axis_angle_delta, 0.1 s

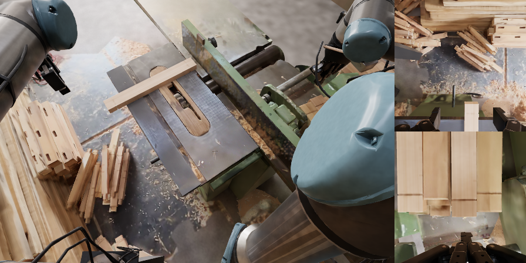R 558 -385 156, 0 0 -100, -39 92 0, 1. L 496 370 240, 0 0 -100, 83 55 0, 75. Camera 89 -4 755, 44 0 -90, 0 -100 -1

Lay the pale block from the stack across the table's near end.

right position: -0.2 -0.4 -1.1; rotation: -0.07 0.01 1.00 0.5; gripper: 0.0
left rotation: -0.57 0.81 -0.15 0.1; gripper: 7.5
